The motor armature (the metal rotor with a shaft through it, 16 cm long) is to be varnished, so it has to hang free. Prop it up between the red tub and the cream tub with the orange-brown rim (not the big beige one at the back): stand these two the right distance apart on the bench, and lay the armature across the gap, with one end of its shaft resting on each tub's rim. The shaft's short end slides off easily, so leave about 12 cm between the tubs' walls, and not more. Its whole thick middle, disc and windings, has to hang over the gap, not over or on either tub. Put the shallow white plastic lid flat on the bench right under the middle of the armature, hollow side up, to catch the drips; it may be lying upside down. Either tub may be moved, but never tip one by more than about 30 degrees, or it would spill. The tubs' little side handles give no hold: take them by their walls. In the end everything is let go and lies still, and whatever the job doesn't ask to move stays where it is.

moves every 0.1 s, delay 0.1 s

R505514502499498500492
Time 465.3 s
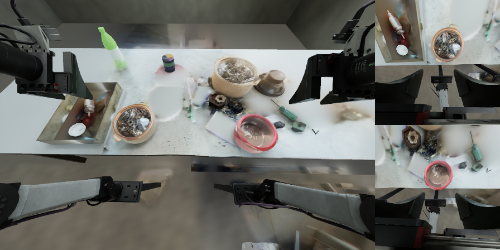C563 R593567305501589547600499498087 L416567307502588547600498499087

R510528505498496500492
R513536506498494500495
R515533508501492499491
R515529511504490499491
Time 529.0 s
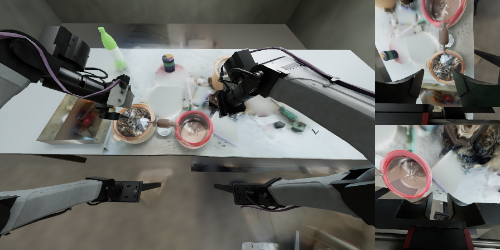C563 R545606316491593534597500525040 L450586310555582519483533407082

L498514485488499501500
L498513485488499501500
L498513485488499501500
L498513485488499501500
L498513485488499501500
L498513485488499501500
L498512487489499501500
L499509489492500501500
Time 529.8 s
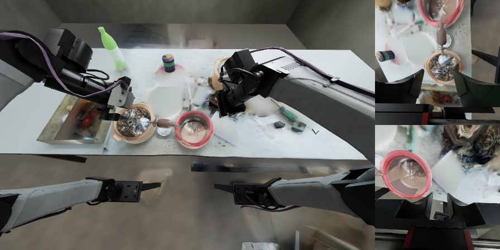C563 R545606316491593534597500525040 L450588308554583514483527405082

L499505492495500501500
L499503493496500500500
L499503494497500500500
L499503495
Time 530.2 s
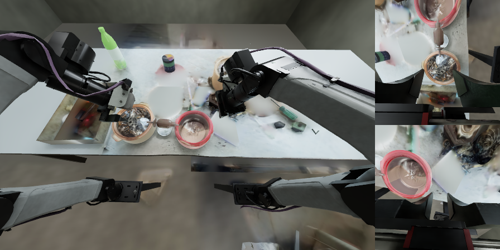C563 R545606316491593534597500525040 L450589307554583512483525405082

L500503495
L500503495
L500503495
L500503495
L499503496
L499503496
L500503496
L500502497
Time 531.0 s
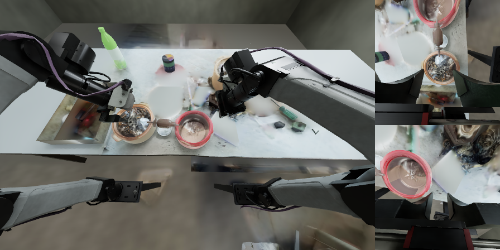C563 R545606316491593534597500525040 L450589307554583511483524405082

L500502497
L500502497
L500502497
L500502498
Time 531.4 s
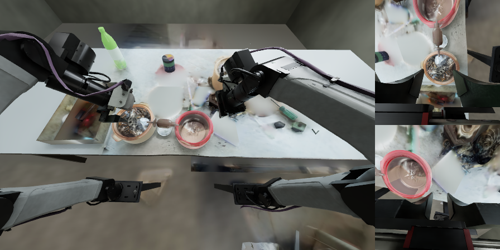C563 R545606316491593534597500525040 L450589307554583511483524404082

done
